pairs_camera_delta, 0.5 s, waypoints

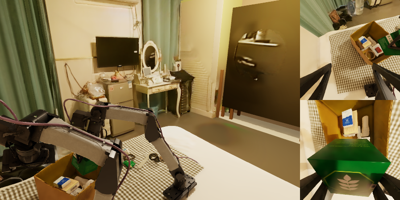R -292 269 837, -28 94 17, 56 1 83, 76. L -414 218 634, -40 56 73, 86 -3 50, 89. Camera 772, 0 -95 -32

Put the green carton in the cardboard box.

R: position x=-35 y=+58 z=-14 rotation rx=+0.1 ry=-7.1 rz=-2.7 grip=-6 | L: rotation rx=+0.1 ry=+0.0 rz=+0.0 grip=+1
